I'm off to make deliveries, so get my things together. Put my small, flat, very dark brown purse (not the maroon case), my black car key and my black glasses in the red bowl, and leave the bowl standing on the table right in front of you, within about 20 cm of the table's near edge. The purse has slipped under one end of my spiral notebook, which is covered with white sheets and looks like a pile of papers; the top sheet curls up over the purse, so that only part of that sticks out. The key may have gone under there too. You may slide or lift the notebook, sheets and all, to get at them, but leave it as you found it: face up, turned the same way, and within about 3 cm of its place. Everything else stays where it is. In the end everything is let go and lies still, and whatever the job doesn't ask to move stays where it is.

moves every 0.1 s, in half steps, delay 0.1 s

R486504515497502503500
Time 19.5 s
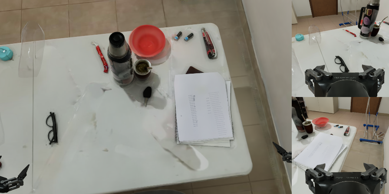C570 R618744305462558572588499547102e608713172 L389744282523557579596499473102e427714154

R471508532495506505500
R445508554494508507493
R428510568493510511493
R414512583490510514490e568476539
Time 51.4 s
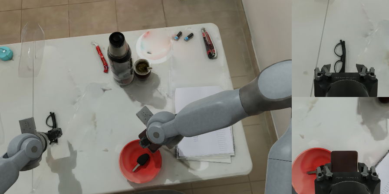C570 R502775304491599513575498566068e578642308 L403780313490591540597500523072e370665214

R447516403495502503490
R463518435
R475516454e496568499
R492510477e513556497
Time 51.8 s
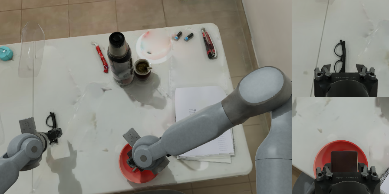C570 R492778289490599513576499565068e572655309 L403780313490591540597500523072e370665214

R495504486
hold
hold
hold
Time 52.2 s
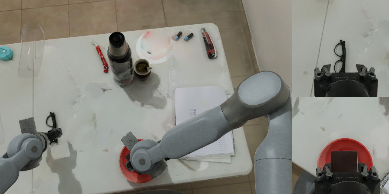C570 R491779286490599512576500565068e573662309 L403780313490591540597500523072e370665214

hold
R503518503
R503536503
R506544500e517556492
R504542499e521564489
R503534497
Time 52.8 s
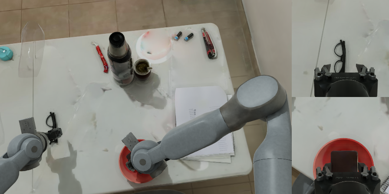C570 R492785287490599512575499566068e574668308 L403780313490591540597500523072e370665214

R501528498
R500516500498500499515e508526494
R503508497498500499515e510520494
R500500500500502500513
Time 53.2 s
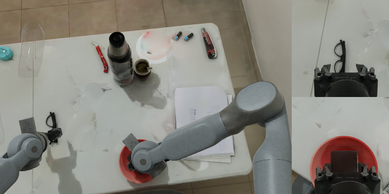C570 R492789287491599511576500566073e576674307 L403780313490591540597500523072e370665214

R500500500500500500505
hold
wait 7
R501480498
R503460497
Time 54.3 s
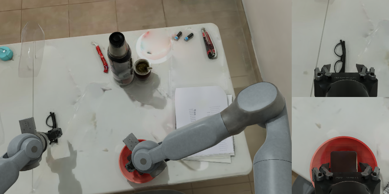C570 R492789287491599511576500565082e577674307 L403780313490591540597500523072e370665214

R510430494e536486497
R520414493e549480496
R547438487499518502500
R571468488501534502500
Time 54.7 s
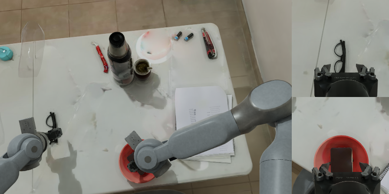C570 R496776286491599512578499563082e584671306 L403780313490591540597500523072e370665214

R601492479500542500508
R616502475500544500508
R623506474500546500509
R625506473498546499505
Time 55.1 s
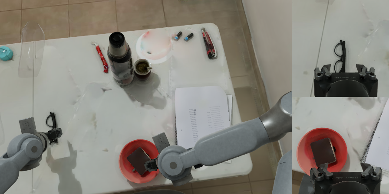C570 R516774284494599516593500536089e603671299 L403780313490591540597500523072e370665214

R623504474498546499507
R622504476498546499505
R607516478498536499506
R595528484500530500500
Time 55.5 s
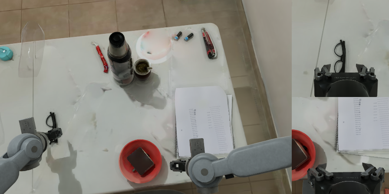C570 R540775281499599517600500504097e624669285 L403780313490591540597500523072e370665214

R577546489500516500500
R566558493
R550550499
R537538499
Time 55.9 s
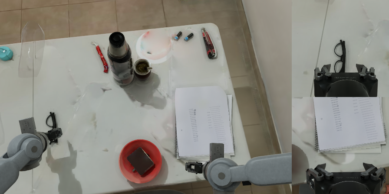C570 R554784280500598518600501495100e635668274 L403780313490591540597500523072e370665214

R516518500
R511506497
R502502499
hold
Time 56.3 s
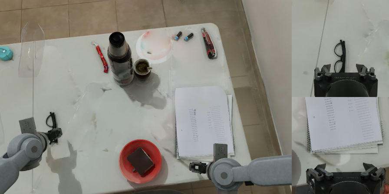C570 R558788280501598517600500495100e636669272 L403780313490591540597500523072e370665214

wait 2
R503520505
R506540510
R510546511
R508542508
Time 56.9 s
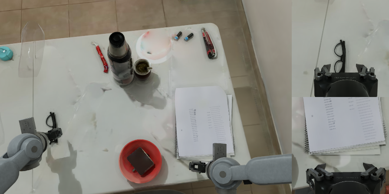C570 R558793281500599517600500495100e635670273 L403780313490591540597500523072e370665214

R505528514
R505518522
R503508528
R502500532e503504495
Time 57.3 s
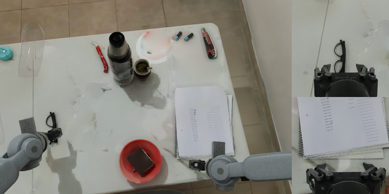C570 R559798284501599517600500495100e634672274 L403780313490591540597500523072e370665214

R501496544e503502495
R502498554
R504498571
R507498584506500500500
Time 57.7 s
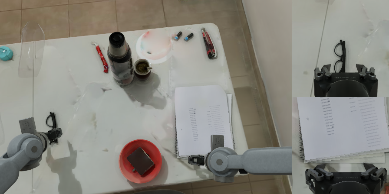C570 R558798288500599514600500496103e634672274 L403780313490591540597500523072e370665214

R500500500500500500500
R500500500500500500500
hold
hold
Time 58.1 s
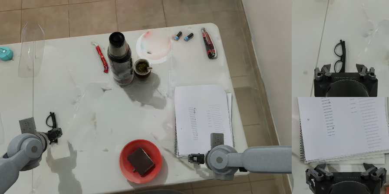C570 R558798288500599513600500497101e634672274 L403780313490591540597500523072e370665214

hold
R499498510
R500496515
R500494516
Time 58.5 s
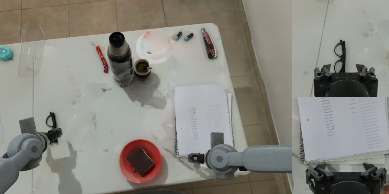C570 R558798289500599513600500497101e634672274 L403780313490591540597500523072e370665214

R499496512
R500496515
R501496513
R500496516
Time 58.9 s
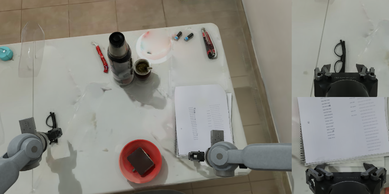C570 R558797291500599513600500497101e634671274 L403780313490591540597500523072e370665214

R499496518
R500496516
R500498515
R501498511
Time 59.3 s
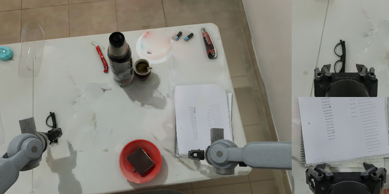C570 R558797292500599513600500497101e634671274 L403780313490591540597500523072e370665214

R499500504
R499500504
R499500504
R499500504
R498498506
R499498504
R499500504
R499500504
R499500504
R499500504
R499498504
R499498512502494501500
R499498520502486501500
R502498525500488500500
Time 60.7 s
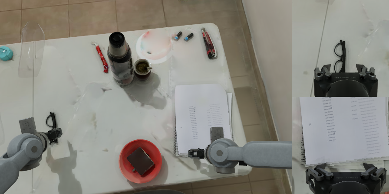C570 R558796294499599513600501500101e634671275 L403780313490591540597500523072e370665214

R504498530501492498500
R504498538
R507498545
R506498547
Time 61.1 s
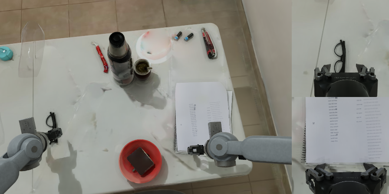C570 R558796298499599512600500506101e633670276 L403780313490591540597500523072e370665214

R504498547
R501498542e500506500
R501498542e501508498
R502498523
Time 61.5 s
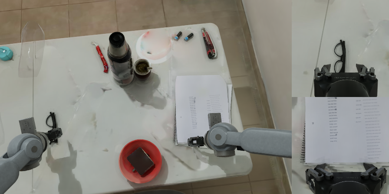C570 R558796306499599513600500506101e632670277 L403780313490591540597500523072e370665214

R504498509
hold
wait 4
R502484492 L494514509
R503468482 L490528516
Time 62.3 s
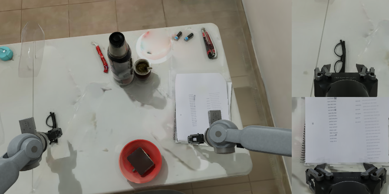C570 R558796308500599513600500505101e632670277 L402780313491591540597500523072e370666215

R508444479 L487544519
R515426481 L487554519
R520422489 L488546515
R517426490e538478444 L489534512
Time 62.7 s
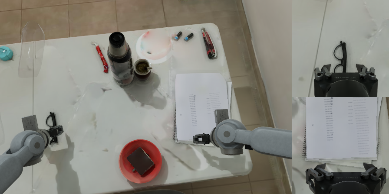C570 R562784306500599513600499505101e637665271 L401788317491591540597500523072e371671219

R513444491e529490454 L493526511
R506462491 L496524507
R501482490 L498516501499498502460
R497494495 L498508499499498502460
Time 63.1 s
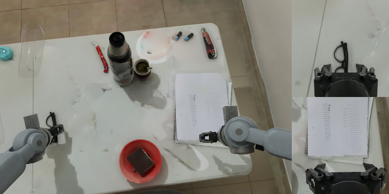C570 R565774305500599514600500505101e642662263 L400793320490591540597500524066e372674221

R496500493 L502504499500500500460
R496500493 L501502498500500500460
R496500493 L501502498498500499470
R496500493 L501502498498500499485
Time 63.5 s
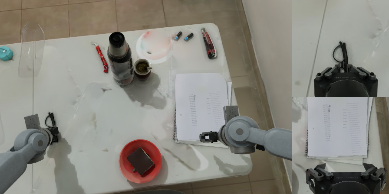C570 R565773305500599514600500505101e643661263 L400793320490591540597500524017e372674222

R497500495 L499502498500500500485
L499502498500500500485
hold
hold
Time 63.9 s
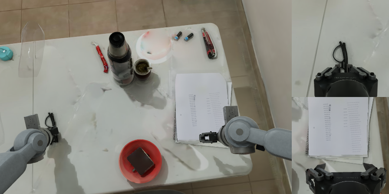C570 R565773305499599513600500505101e643661263 L400793320490591540597500524017e372674221

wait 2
L505480497500502500490
L509456496500504500490
L526422496500508500490
L541400494502512499490
L581422482502522499490
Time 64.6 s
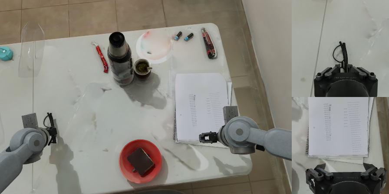C570 R565773305499599513600500505101e643661263 L402783317491592539598501520017e371670219

L614454468502528499490
L637478457501530498490
L634490453500528500490
L637496449499528498490
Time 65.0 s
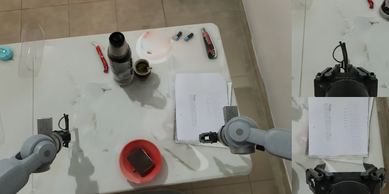C570 R565773305499599513600500505101e643661263 L423774311498591541600502503017e370668217

L635494449499528498490
L633494452501528498490
L635494451501528498490e521560530
L633494450501528498490e526568536
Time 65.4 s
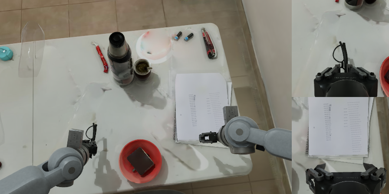C570 R565773305499599513600500505101e643661263 L449774301506591540599501483017e373676223

L634492453501528496490
L630492454501528498490
L629494451498528499490
L613502457501520498490
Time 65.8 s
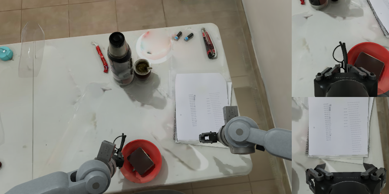C570 R565773305499599513600500505101e643661263 L475773291514591538593501464017e380690233

L596510463501514498490
L567516472498508499490e541526556
L545518485e531508554
L515512500
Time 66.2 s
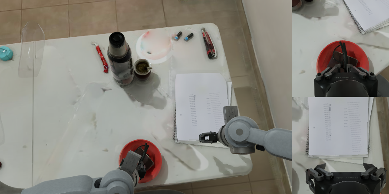C570 R565773305499599513600500505101e643661263 L493775284518591536590500456017e389700243

L504504499
L499498504
L499498504
L499498504
L501498504
L501498504
L499498504
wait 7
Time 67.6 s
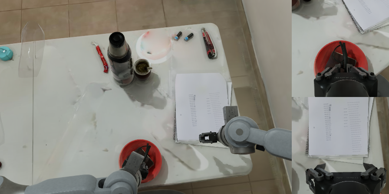C570 R565773305499599513600500505101e643661263 L495776284518591536590500455017e391701245

L500512500
L500522500
L499528496
L499526496e501488519
L501516496500500500539e501486521
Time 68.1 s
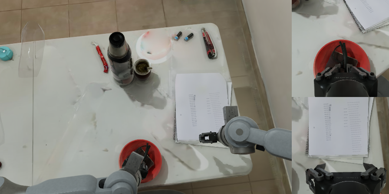C570 R565773305499599513600500505101e643661263 L494780284518591537590500456017e391701245

L499506502502500501539
L502502499500500500532
L502502499498500499513
hold
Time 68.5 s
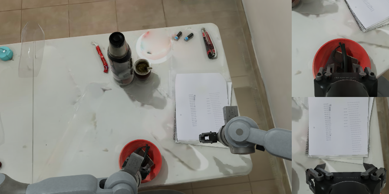C570 R565773305499599513600500505101e643661263 L494781284518591537590500456053e391699247

hold
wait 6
L497478495
L496456491
L484428490
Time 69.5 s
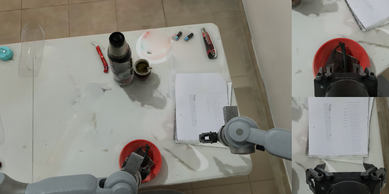C570 R565773305499599513600500505101e643661263 L494779284517592536590500456054e390697247

L474410489e467442502
L435426510502502499514e440410470
L404450528502502499514
L379468536501498502521
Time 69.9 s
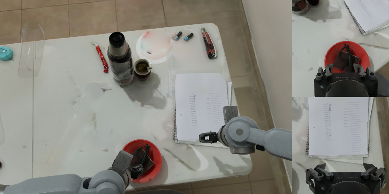C570 R565773305499599513600500505101e643661263 L484765284519591536589499455062e382685242

L384470540504498501514
L382474539502498501519
L377476542501498502513
L390478541501498502517
